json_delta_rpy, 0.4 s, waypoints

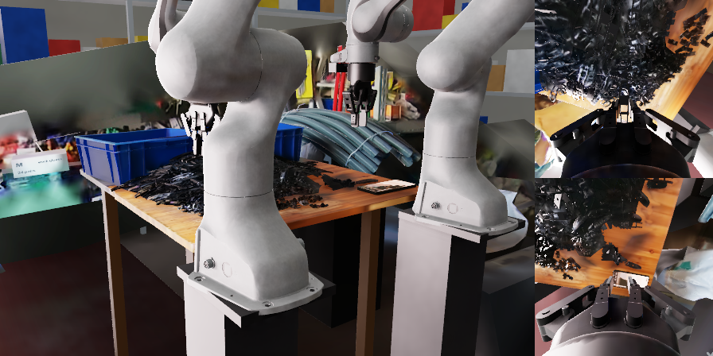R 322 -319 192, -1 1 -100, 16 -99 -1, 30. L 405 131 145, 1 7 -100, -95 -32 -4, 18. Camera -635 662 337, 80 -56 -23, -57 -82 0

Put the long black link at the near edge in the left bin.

{"right": {"position": {"x": 0.1, "y": -0.1, "z": 0.1}}, "left": {"position": {"x": 145.7, "y": 6.6, "z": 29.9}, "rotation": {"roll": 0.9, "pitch": -1.2, "yaw": -4.1}, "grip": 0.00}}
